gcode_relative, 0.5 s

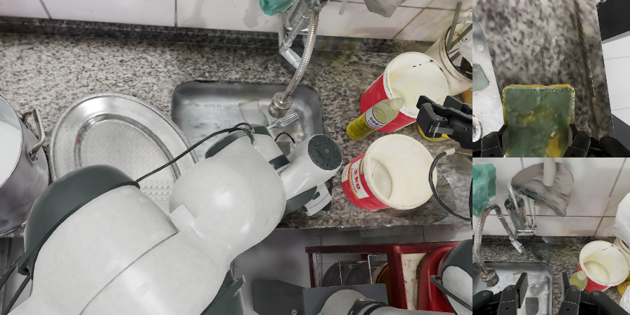R 396 -291 594, 72 0 -69, 1 -100 1, 45. L 320 -132 150, -6 1 -100, -98 20 6, 65. Camera 181 123 1084, 24 -16 -96, -4 -99 16

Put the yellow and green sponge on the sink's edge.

T1 G91 G1 X0.2 Y0.6 Z0.1 A0.2 B0.0 C0.0 S44.5
T2 G91 G1 X0.1 Y0.0 Z-0.5 A0.0 B0.0 C0.0 S24.5
